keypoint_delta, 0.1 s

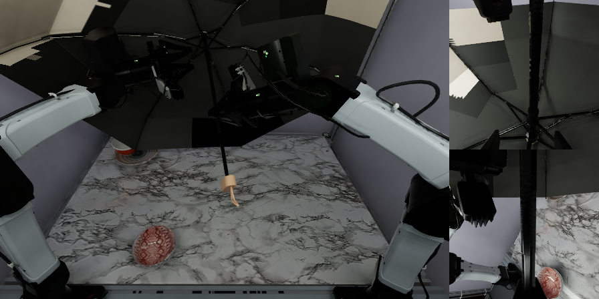R -20 259 438, -83 45 35, 56 71 42, 8. L -89 181 576, 94 -13 33, -2 91 42, 50. Camera 668, 1 64 77, 100 -2 0

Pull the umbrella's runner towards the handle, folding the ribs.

R502499499504506503496495497 L524493531504502490504509495
